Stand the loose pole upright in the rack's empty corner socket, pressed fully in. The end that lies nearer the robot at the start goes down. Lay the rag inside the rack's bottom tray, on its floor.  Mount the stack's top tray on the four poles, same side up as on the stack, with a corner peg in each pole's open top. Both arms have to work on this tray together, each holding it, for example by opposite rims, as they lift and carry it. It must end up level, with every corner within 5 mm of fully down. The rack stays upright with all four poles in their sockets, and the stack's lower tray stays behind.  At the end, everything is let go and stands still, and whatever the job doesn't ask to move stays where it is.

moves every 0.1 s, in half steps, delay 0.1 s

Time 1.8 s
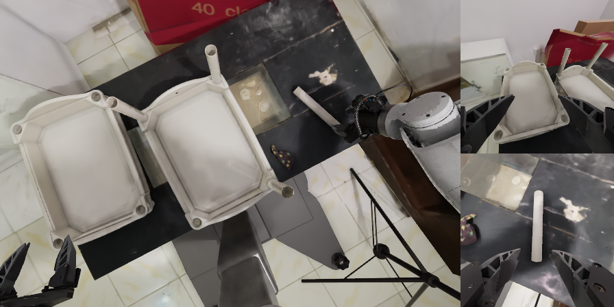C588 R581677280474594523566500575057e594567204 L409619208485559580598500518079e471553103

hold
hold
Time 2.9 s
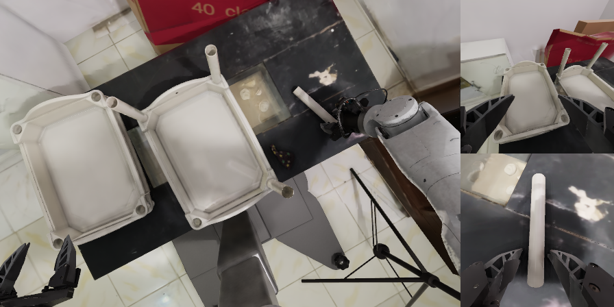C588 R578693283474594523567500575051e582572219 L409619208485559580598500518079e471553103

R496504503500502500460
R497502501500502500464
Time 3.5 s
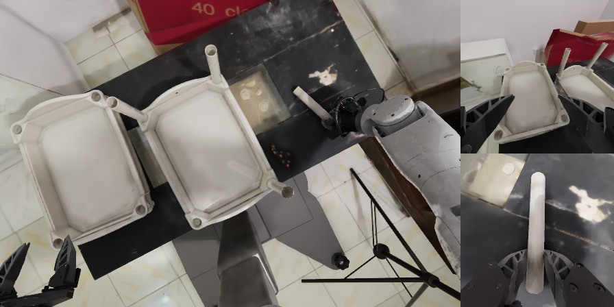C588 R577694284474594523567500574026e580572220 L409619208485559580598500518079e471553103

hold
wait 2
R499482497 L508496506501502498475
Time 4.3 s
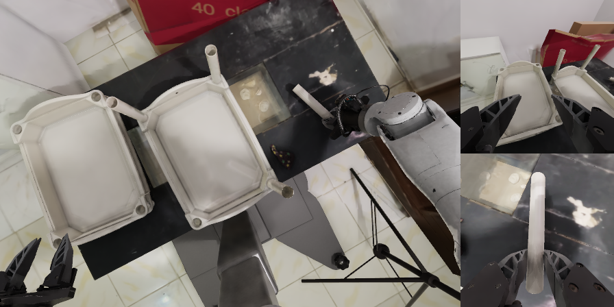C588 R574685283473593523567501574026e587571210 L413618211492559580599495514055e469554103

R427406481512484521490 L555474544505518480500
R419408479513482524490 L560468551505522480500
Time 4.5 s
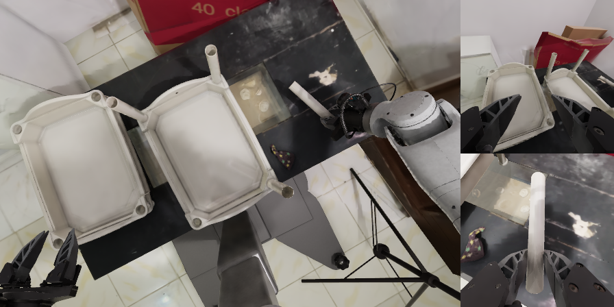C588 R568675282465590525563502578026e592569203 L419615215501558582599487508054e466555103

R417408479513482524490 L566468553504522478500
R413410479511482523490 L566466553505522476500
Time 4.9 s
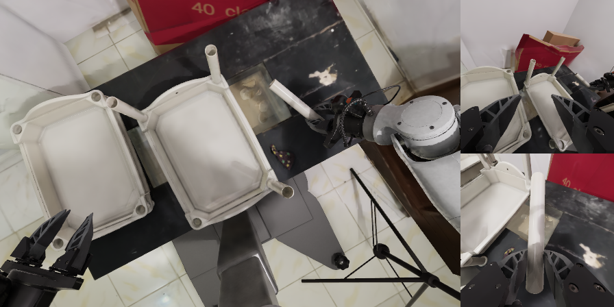C588 R549656278447580527552506585026e596565193 L432609225524553581595471491054e459559107

R407418472513484524490 L566468553505522476500
R403422467512484526490 L566466553505522476500
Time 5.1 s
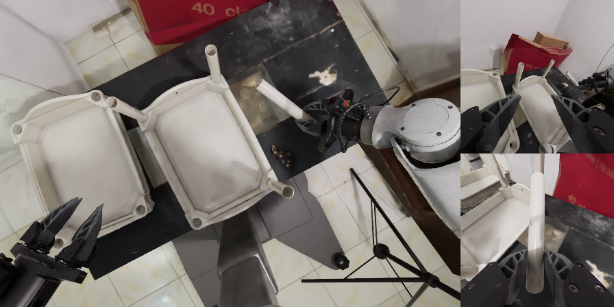C588 R540647275438574527546506589026e597564189 L439606230535550580591463483054e454562110

R401424466512482526490 L566468553505522476500
R399430461512482526490 L566468553507522477500
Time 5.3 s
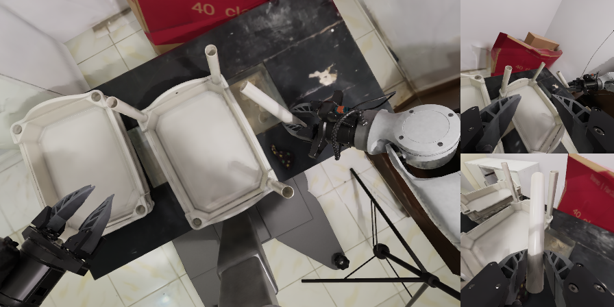C588 R530639272430566527540506591026e596564186 L446603235545545577586455476054e451565114

R394434457512482526490 L566468553507524477500
R394440452510482525490 L561470549503522479500
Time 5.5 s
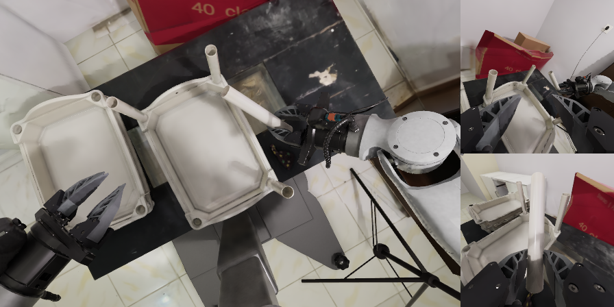C588 R519632268423558525534505594026e595564184 L453599241555539574579448468054e447568120

R392442451512482526490 L555472544502520481500
R404452455511484523490 L547476536503516484500
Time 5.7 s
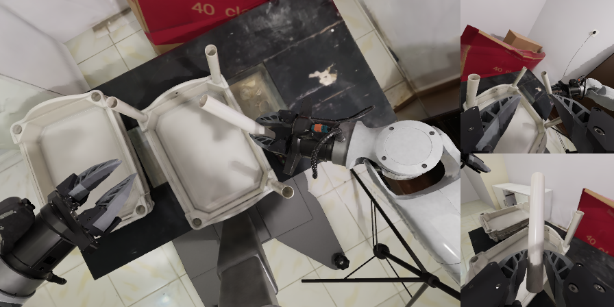C588 R508626263416550522528503596026e593565182 L459596245563534570573443462054e445571126

R417458461508486520490 L538482531504512486500
R439470474507490512490 L529486523502510490500
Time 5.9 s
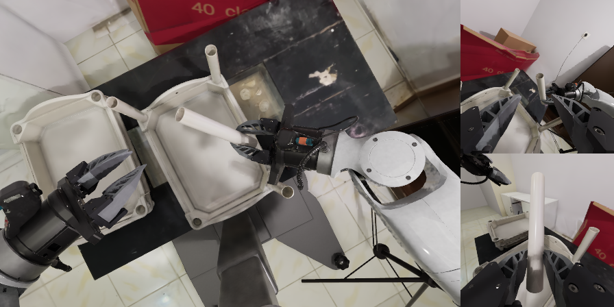C588 R499622259412543519522502598026e591566181 L463594249569529567567440457054e443573130

R458478482505494509490 L519490516502506492500e482502518
R479488492502496505490 L510494507e486498507
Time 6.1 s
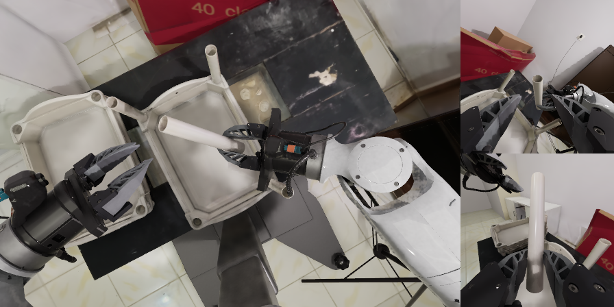C588 R494619256409539517519501598026e590567181 L465593251571526565564438455054e442574133

R494494499 L504502502
hold
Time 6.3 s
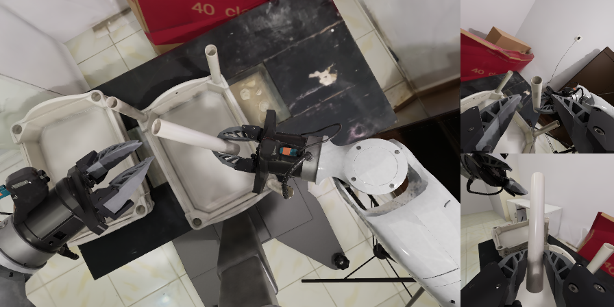C588 R492618256409537517518501598026e589567181 L466593251572525564563437454054e441574133

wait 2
L514504513499500502492
L526508525499500502492
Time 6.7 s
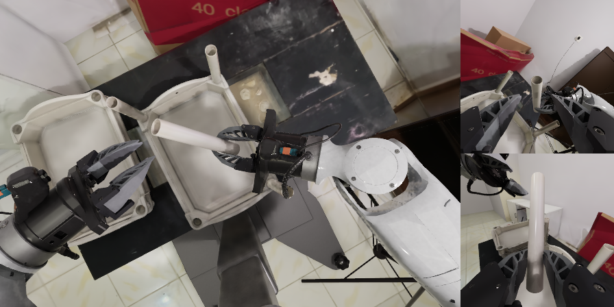C588 R492618256409537516518500598026e589567181 L467593252572526565563437455053e441574134

L539508534498502499495
L544512538497502501500
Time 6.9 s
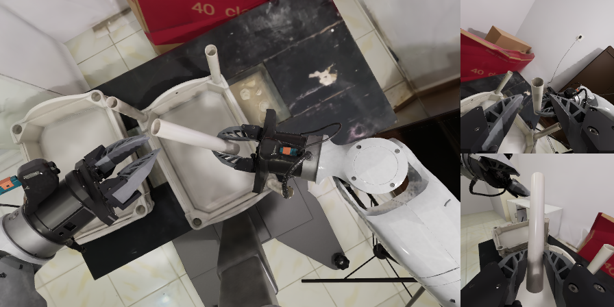C588 R492618256409537516518500598026e589567181 L470594255572526564563437455047e442575136

L536508531
L527506522e495504520
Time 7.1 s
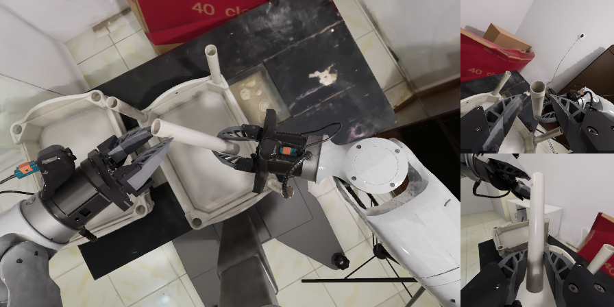C588 R492618256409537516518500598026e589567181 L474595258572527564563437455047e444577139

L513504510500502500460e491500509
L505502503500502500460
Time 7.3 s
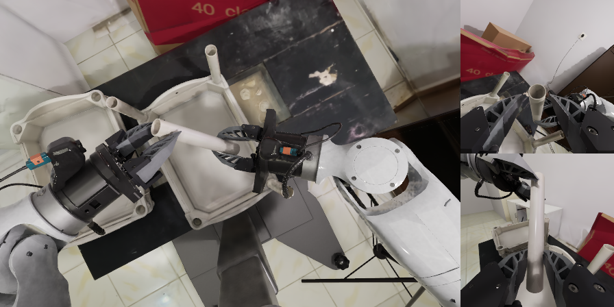C588 R492618256409537516518500598026e589567181 L476595260572527564563437455039e443577141

L500502500500500500468
L500502500500500500475
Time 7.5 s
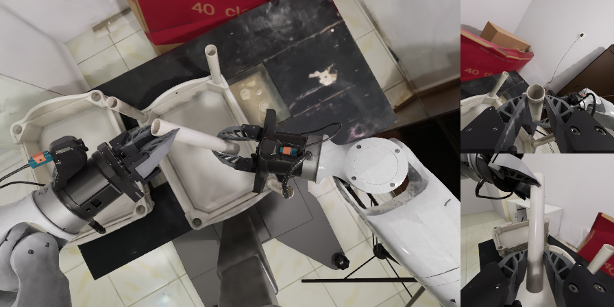C588 R492618256409537516518500598026e589567181 L476595260573527563563437454025e443577141

L500502500500500500475
L500502500499500502475
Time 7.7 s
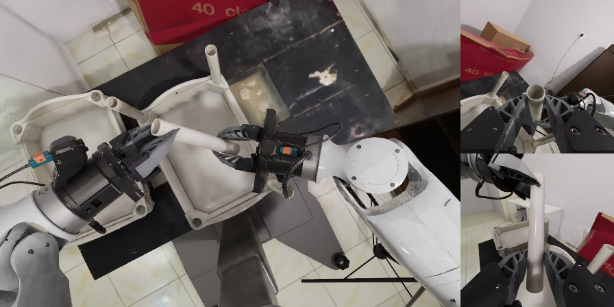C588 R492618256409537516518500598026e589567181 L476596260573527563563437454025e443577141

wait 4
R500500500500500500519
R500500500500500500519
R517494497500500500531
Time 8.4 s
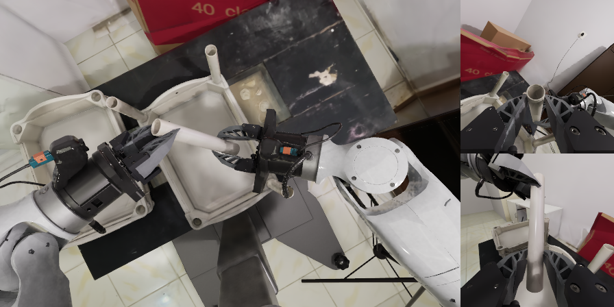C588 R492618256409537516518500598035e589567181 L476596260572528563564437455025e443577141

R533488496500500500518 L501496498
R564496500498502495528
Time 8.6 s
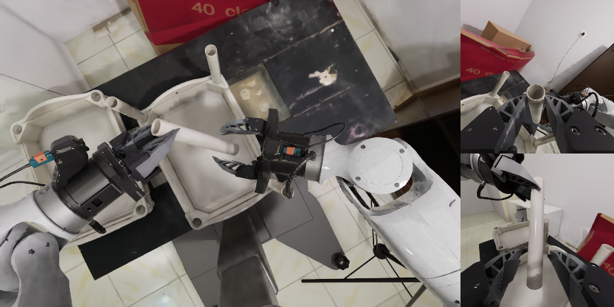C588 R494617255408537516518500598055e590566181 L476596260572528563564438455025e443577141

R585506503496504489521
R601534517494506480511 L501506483502500505490e483490479
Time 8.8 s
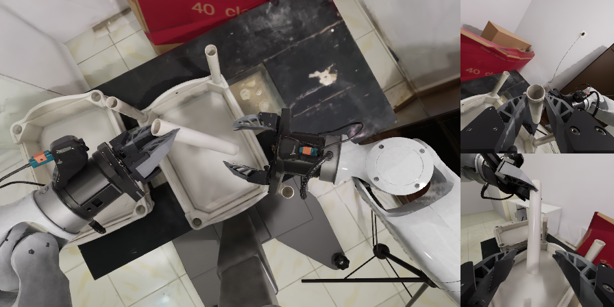C588 R501616256409539517518501598073e594564179 L476596260572528563564438455025e443577141

R604556527492508474500 L500514467503500512490e481482460
R604572529491510472500 L504532436505502522490
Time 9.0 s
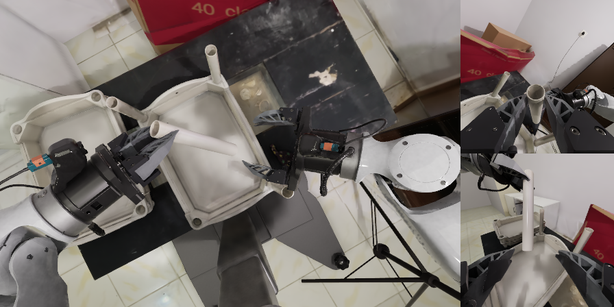C588 R511620258413546518521501598078e597561179 L476596259571529564566440454025e441576138

R602578524490512469500 L504540416506500529490
R591590510490512469500 L501552394504500537490
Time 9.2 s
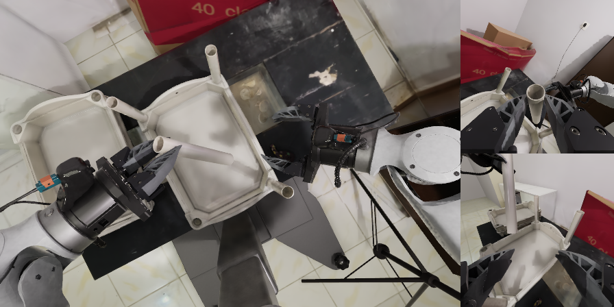C588 R521628261419555519524502597078e599560181 L476600252569534564571448452026e440573131

R579600497490510469500 L502554384507500541490
R560610480490510471500 L505554378507500541490
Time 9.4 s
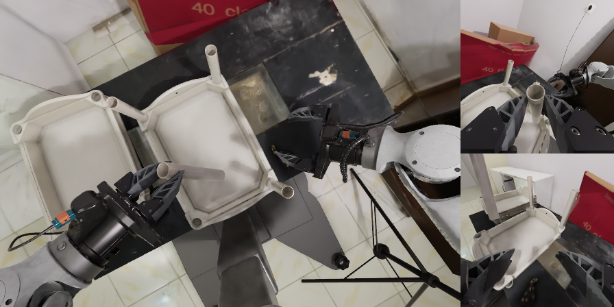C588 R530637262427565521529502596078e600559182 L476605241562542566578461451026e440566120

R546612473490510473500 L505554376507500541490
R538614463490510473500 L505552383505500540490
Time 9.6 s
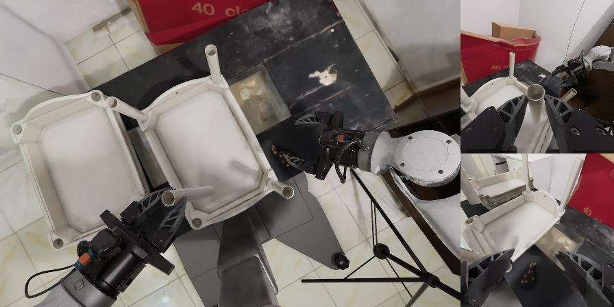C588 R537648260435573521532501595078e599560182 L476611230555549568583476450026e441557109

R536614462490510473500 L506552385504500537490
R530600465491508478500 L505552410503500526490
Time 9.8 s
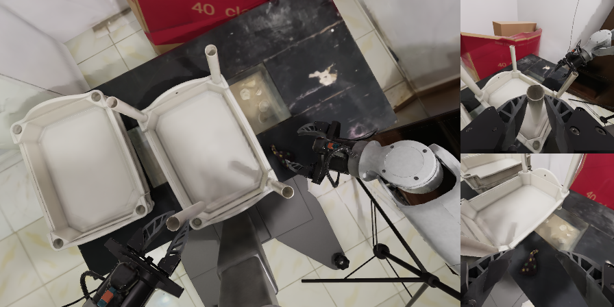C588 R541660256444580521536501593078e597562182 L475616219546555570586491450026e443548101

R526588473492508480500 L504556431499500515490
R518562482495506487500 L501548461499500506490
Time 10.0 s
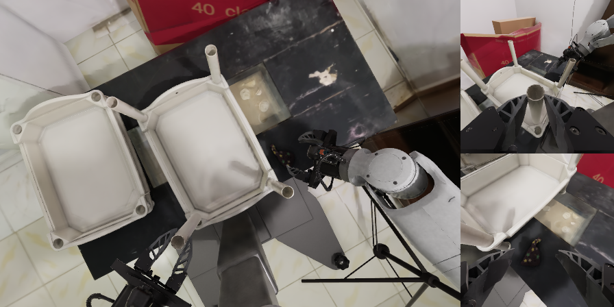C588 R545670253451585520539500592078e595564183 L476621210542558570586499450026e444542097

R510542485495504491500 L503540475
R505520494 L500522491
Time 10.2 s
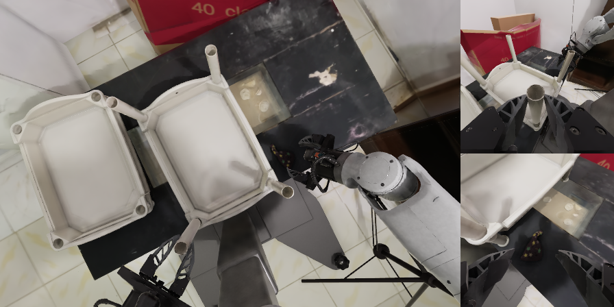C588 R546676252455587520540500591078e593566184 L476626207541558570586500450026e445541096

R499508497 L498508499
hold
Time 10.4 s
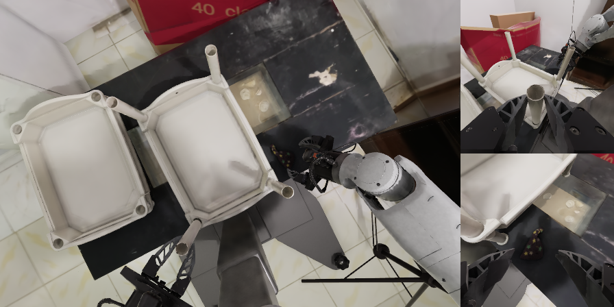C588 R547677251456588519541500591078e592566184 L476628206541559570586500450026e445542097

hold
hold
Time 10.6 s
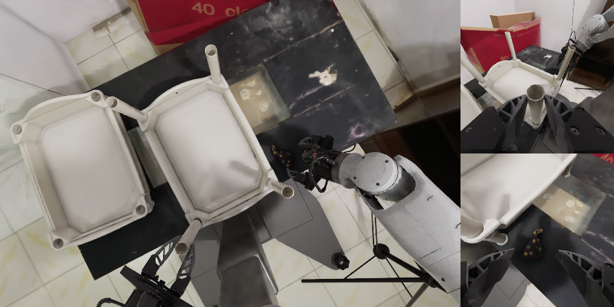C588 R546678251456588519541500591078e592566184 L476628206541559570586500450026e445542097

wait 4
L500506500
L501514498
L501518498
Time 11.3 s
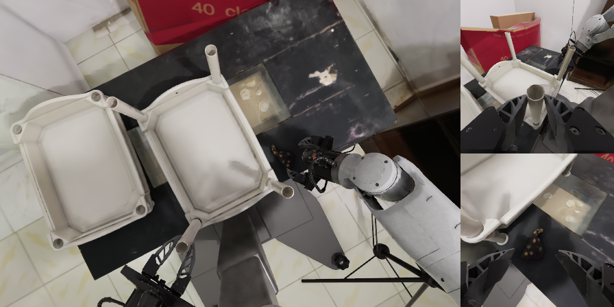C588 R546678251456588519541500591078e592566184 L476629206541558570586500450026e445542097

L500518500
L500516500
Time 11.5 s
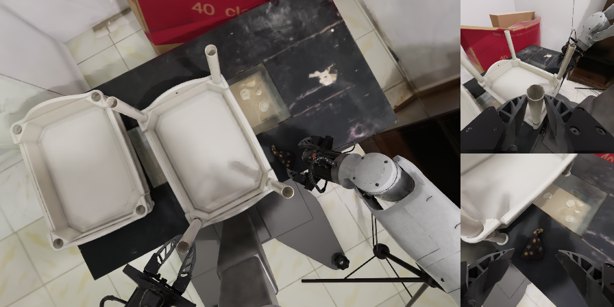C588 R546678251456588519541500591078e592566184 L476631206541558570586500450026e445543097

L500516500
L500514500
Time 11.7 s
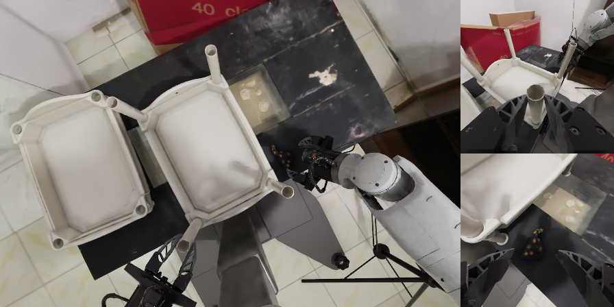C588 R546678251456588519541500591078e592566184 L476632206541558570586500450026e446544098

L500514500
L500514500
